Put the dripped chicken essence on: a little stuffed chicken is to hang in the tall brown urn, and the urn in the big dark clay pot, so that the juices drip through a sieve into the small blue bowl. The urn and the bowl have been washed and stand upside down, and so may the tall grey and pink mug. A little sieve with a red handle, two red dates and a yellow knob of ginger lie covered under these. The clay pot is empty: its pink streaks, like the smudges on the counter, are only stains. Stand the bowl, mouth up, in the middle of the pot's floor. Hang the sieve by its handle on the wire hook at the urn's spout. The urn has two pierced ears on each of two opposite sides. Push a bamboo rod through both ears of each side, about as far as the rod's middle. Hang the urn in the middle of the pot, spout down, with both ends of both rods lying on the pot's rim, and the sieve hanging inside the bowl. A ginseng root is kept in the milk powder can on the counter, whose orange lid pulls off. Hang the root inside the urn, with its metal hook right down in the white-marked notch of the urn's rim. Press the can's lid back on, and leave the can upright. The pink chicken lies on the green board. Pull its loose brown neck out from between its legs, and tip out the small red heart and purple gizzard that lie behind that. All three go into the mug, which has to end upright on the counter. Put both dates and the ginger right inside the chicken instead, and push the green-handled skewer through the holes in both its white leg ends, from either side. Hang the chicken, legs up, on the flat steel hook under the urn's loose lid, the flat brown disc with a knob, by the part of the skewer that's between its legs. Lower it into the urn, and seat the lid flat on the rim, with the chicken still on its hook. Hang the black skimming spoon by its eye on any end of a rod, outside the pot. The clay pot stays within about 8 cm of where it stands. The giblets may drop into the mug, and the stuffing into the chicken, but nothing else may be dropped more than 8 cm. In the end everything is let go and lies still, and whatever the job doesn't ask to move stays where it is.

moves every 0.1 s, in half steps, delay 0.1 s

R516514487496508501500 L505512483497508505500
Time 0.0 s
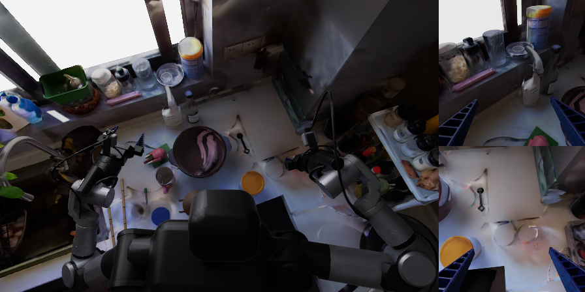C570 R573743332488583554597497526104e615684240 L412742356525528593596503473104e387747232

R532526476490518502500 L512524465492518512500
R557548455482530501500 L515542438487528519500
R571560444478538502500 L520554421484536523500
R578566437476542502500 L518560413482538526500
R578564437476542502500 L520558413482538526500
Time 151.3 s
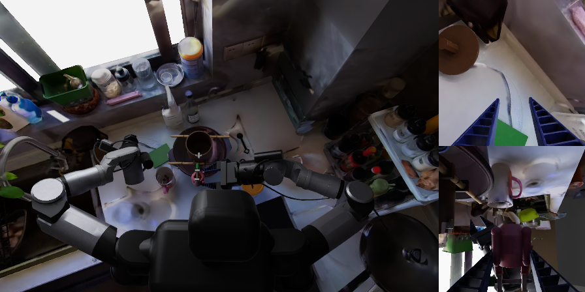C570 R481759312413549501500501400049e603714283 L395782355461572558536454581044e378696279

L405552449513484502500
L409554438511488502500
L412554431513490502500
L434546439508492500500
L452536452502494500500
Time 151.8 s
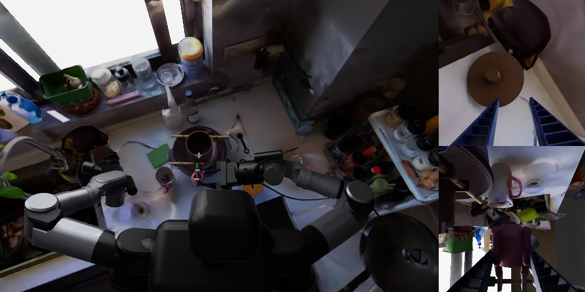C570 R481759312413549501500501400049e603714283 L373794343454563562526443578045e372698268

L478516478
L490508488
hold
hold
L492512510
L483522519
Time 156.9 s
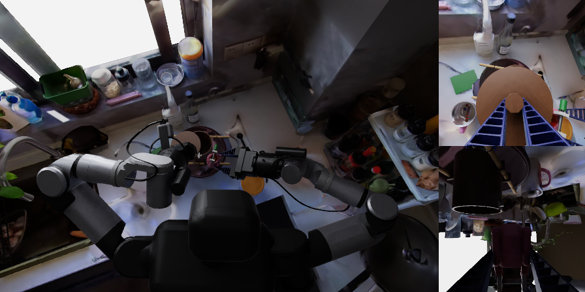C570 R496747326415548521476501403049e611701272 L468724334511574566596475512022e396678295

hold
hold
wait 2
R493500520
R485502539
R477506571
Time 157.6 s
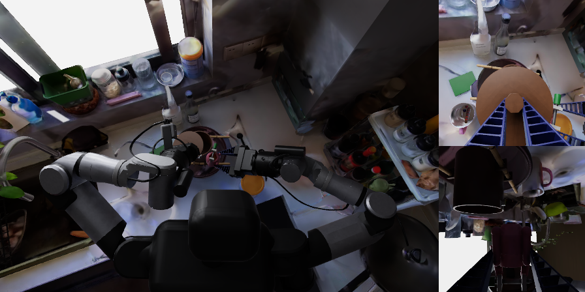C570 R495746329415548521476501403049e609703275 L469723334511574567597476510022e398677296

R468508591 Le495478485
R474506580 L504498520499510506490e493482487
R482504556 L505498540501520514490
R493504528 L518504562500534520490
R500502510 L528510576499546529490
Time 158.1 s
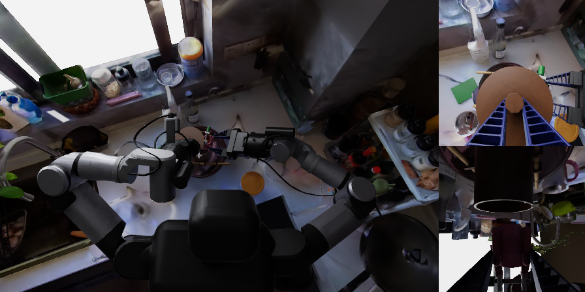C570 R489747345415548521476501403049e601709287 L470722340513574566599484498022e398676296

L526510562498536523490
L522510541499524514490
L512506520499512506490
L503502506
hold
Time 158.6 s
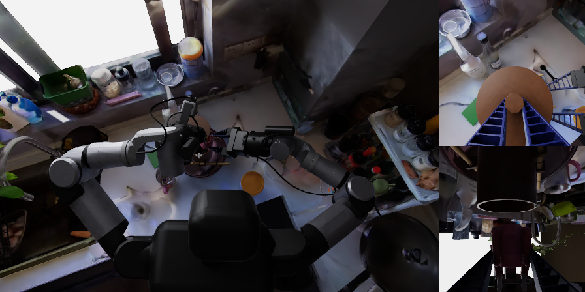C570 R489748346415548522476501403049e601709287 L475724351517577562597499474022e402679300

hold
hold
hold
hold
hold
hold
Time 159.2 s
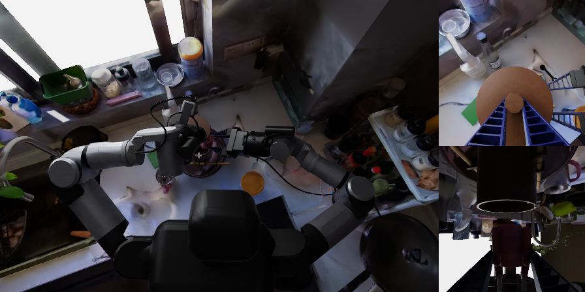C570 R489748346415548521476501403049e601709287 L475724351518577561597499474022e402679300

L511508496
L521516492500500502490
L528518489
L529514491
L529508493
L525504493
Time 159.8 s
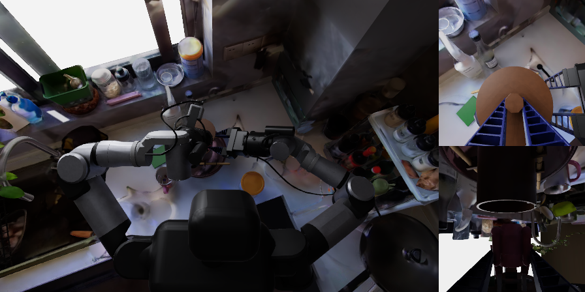C570 R489748346415548521476501403049e601709287 L481727349517577561597499474022e406679302

L518500497
L521494494
L523488494
L519482494
L513478495
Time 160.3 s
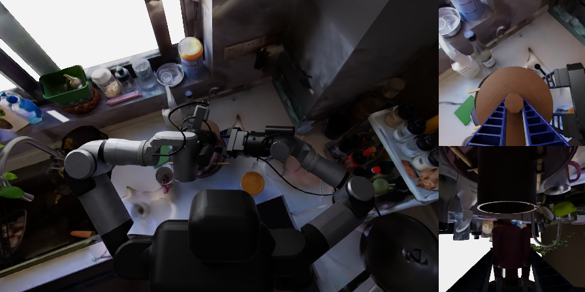C570 R489748346415548522476501403049e601709287 L485726348516577561597500475022e411678304

L510484498
L508494499
L506498499
L506498499
L506498499
L506498499
L506498499
L504498499
hold
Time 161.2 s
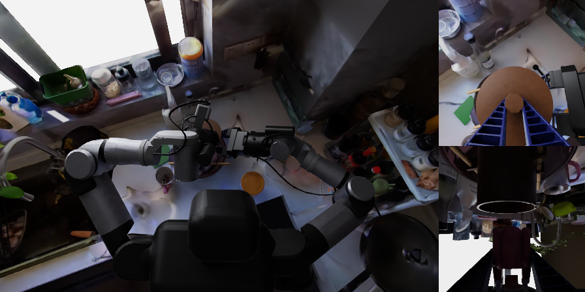C570 R489748346415548521476501403049e601709287 L486724348516577562597500474022e412677304

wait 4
L494496501
L488492502
R498500500500502502490 L490484502
R498502502501502506490 L490478502
R498504500501500508490 L504478499
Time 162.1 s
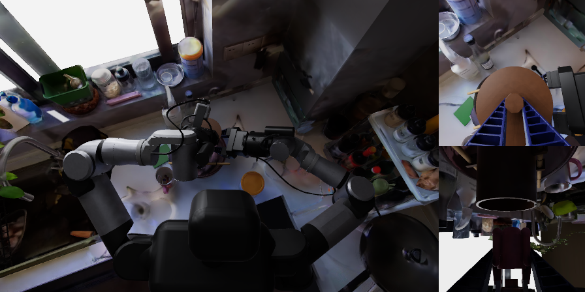C570 R488747346414547522476501403049e601710287 L486722348518577561596499473022e412676304

R498502502502502510490 L514484497
R499500504502502510490 L527494491e529480503
R499502504502500510490 L529498493e533480504
R499502504502500510490 L531504492
R499502504502502510490 L527510493
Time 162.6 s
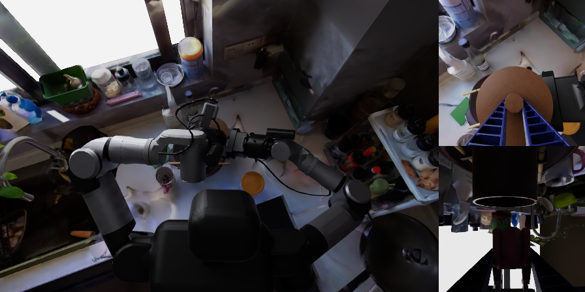C570 R487747346411539523476501403049e601716285 L493719346518577562596499473022e417673304

L514518497
R503502504 L500524502
R503502504 L494518501
R502502502 L494510499
L494504501
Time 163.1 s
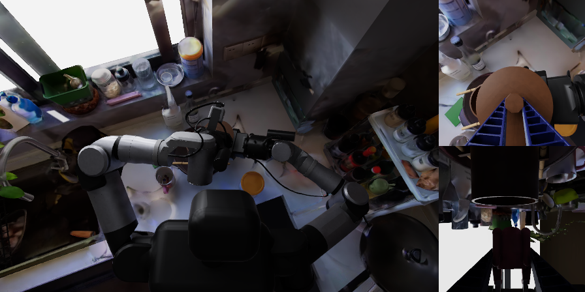C570 R487747346409535523476501403049e600720284 L497722345518577562596499473022e421673306

L494504501
L492504501
L494502501
L496502501
hold
